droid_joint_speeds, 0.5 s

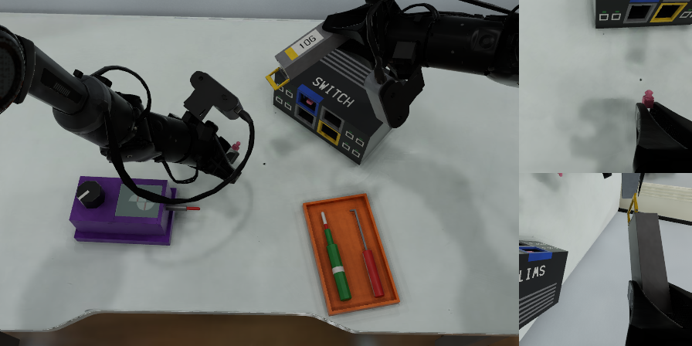R joints 5 118 -61 -71 -50 -65, 452 -104 254, 50 78 -37, 3 41 91, 24. L joints -26 135 -63 51 -19 -35, 383 41 68, 33 -48 -81, -73 -68 11, 9. Camera 1 0 707, 48 -1 -88, 0 -100 1

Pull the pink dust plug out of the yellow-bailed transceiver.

[-0.02, 0.02, -0.05, -0.03, -0.03, 0.05, 1.00, -0.06, 0.13, -0.46, -0.59, 0.82, 0.37, 1.00]
